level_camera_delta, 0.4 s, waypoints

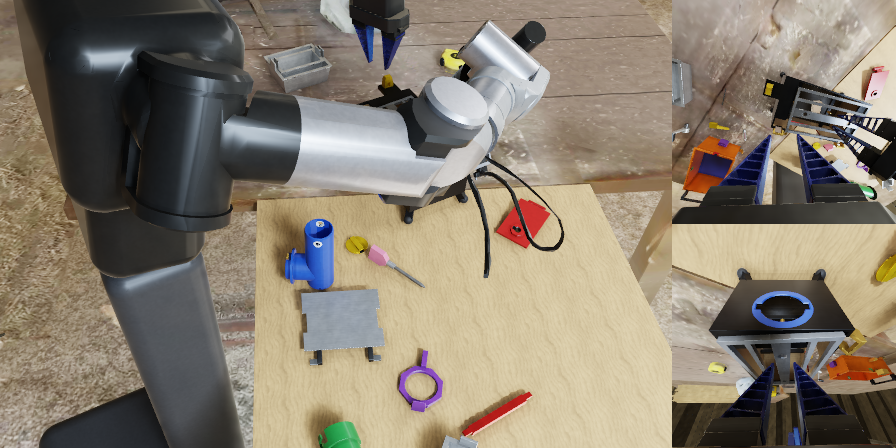R 160 759 940, -25 87 43, -87 0 -49, 29. L 79 674 1057, 9 100 -1, 71 -7 -70, 39. Camera 895, 0 73 69, 100 0 0

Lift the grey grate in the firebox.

R501501500500499500471 L500500500500500500499
